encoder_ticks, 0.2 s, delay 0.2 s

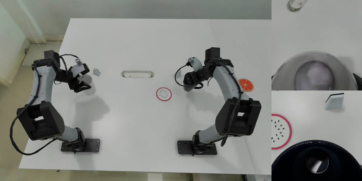R joints -4 87 72 -54 -15 -32, 343 -289 156, 35 24 -91, 52 -85 -2, 86. L joints 16 82 73 -71 38 72, 289 282 199, 30 -56 -77, -87 -49 2, 80. Camera -165 7 899, 50 2 -87, 2 -100 0
2004,3037,2865,1428,1877,1678,86,2227,2982,2875,1244,2486,2871,80

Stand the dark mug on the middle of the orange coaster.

1871,3021,2894,1413,1885,1719,79,2227,2982,2875,1244,2486,2871,73
